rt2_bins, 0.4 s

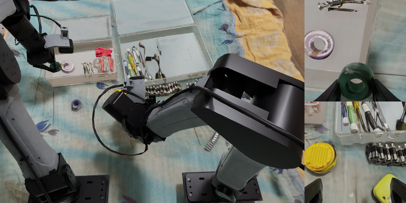R 273 29 68, 79 7 -61, 11 -99 2, 73. L 388 309 119, 5 -10 -99, -95 -30 -2, 36. Camera -61 -4 638, 50 -3 -87, -3 -100 2

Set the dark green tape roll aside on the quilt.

0 120 93 130 116 159 142 65 85 133 123 131 133 131 255
